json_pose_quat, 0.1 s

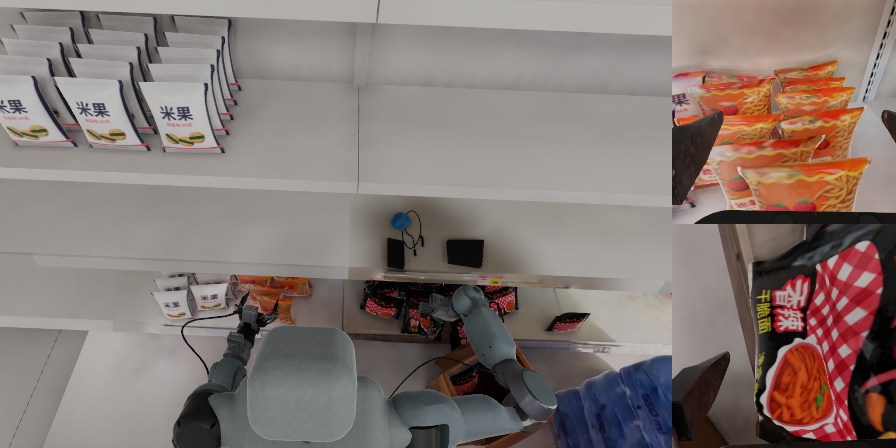R 411 -384 173, 5 29 -96, 99 -17 0, 99. L 413 199 385, 95 -17 -27, -18 -98 1, 101. Camera -82 -36 1602, 55 0 -84, 4 -100 2
{"right": {"position": [0.411, -0.384, 0.173], "rotation": [0.095, -0.757, -0.637, -0.112], "gripper": 0.099}, "left": {"position": [0.413, 0.199, 0.385], "rotation": [0.058, 0.792, -0.069, 0.603], "gripper": 0.101}}

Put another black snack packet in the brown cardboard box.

{"right": {"position": [0.412, -0.387, 0.174], "rotation": [0.095, -0.757, -0.637, -0.111], "gripper": 0.088}}
